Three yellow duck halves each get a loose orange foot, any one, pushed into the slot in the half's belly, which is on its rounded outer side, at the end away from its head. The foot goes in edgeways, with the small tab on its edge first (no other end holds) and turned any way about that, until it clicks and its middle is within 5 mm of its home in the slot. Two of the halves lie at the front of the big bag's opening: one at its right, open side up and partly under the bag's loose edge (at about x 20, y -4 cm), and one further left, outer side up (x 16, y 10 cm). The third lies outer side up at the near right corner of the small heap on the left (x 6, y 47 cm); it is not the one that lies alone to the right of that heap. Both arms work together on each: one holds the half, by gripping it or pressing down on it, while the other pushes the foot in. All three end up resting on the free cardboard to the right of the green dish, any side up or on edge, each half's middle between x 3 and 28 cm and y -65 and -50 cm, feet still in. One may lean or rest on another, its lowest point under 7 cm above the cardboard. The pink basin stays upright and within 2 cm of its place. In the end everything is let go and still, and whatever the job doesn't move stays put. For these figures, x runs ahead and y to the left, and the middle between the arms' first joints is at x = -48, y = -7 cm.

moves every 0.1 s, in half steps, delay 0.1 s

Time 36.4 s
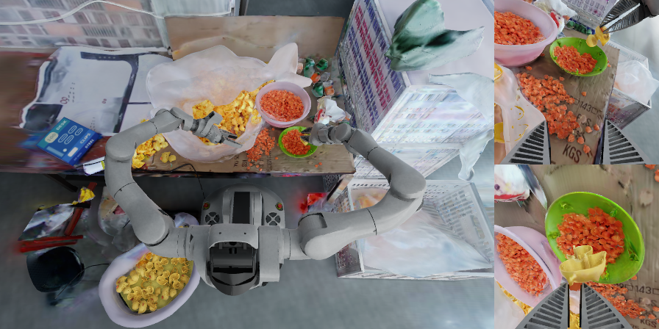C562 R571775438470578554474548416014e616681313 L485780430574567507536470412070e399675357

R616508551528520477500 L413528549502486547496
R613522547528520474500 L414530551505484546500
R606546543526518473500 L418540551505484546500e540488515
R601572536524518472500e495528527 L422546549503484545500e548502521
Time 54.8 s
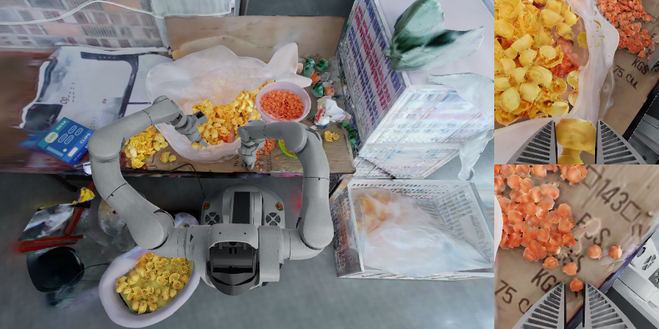C562 R499818410499600497562498422023e553685366 L443784431522595521561503421051e395659349

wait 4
R502502496500500500487
R502502496500500500487
R506502494498500499495
R505502496
R505502496
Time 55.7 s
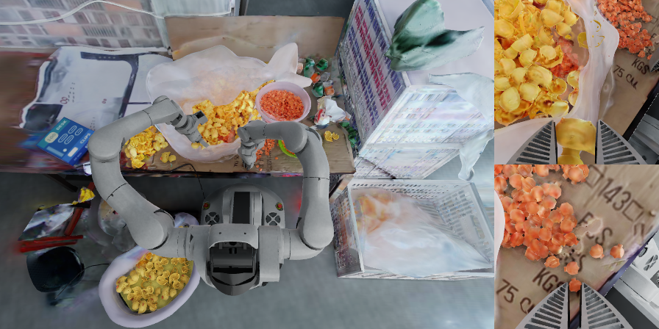C562 R498818410498600498563499422013e554684366 L443784431522595521561503421051e395659349

R505502496
R505502496
R505502496
R505502496
R505502496
R505502496
R505502496
R505502496
R505502496
R505496496 L539498496502500492490
R505492496 L580496491504500484490
R505480496 L599496485505502473490
R504468500 L597496484506502467490
R511430506503514511500 L597496484508502459490
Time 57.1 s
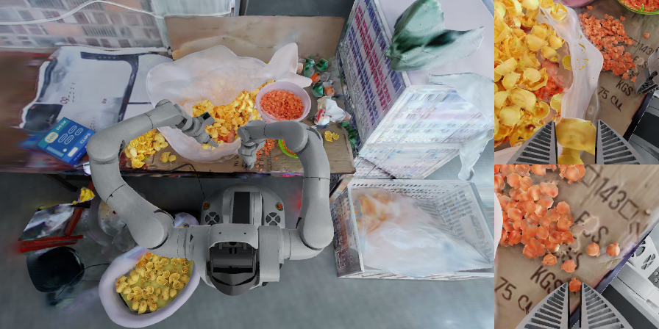C562 R499816409499600497563499422013e555682365 L458782430534591524560499420051e392662348

R513398509505528521507 L597496484510502456490e443564476
R530384525507540529500e607416457 L595496483510502456490e448574479
R543388530506544535500 L589504482507500456490
R558396531503546536500 L590506480507502456490
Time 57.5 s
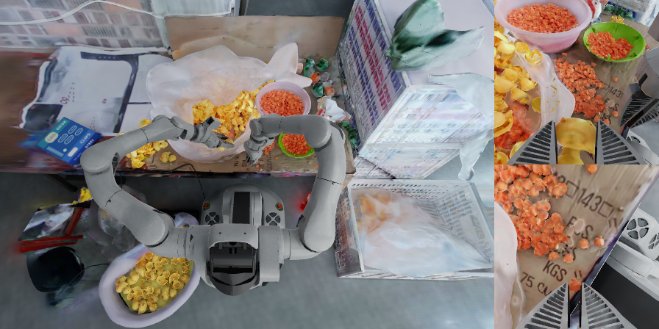C562 R502799409483598501545509411013e570670360 L479780428561574530556487418051e383673345

R558398531500546538500 L593500484507504456490
R559400529497544539500 L596498481507504456490
R560400532494542540500 L594500485507504456490e509590514
R548418526494532533500 L596502481507504456490e519600519
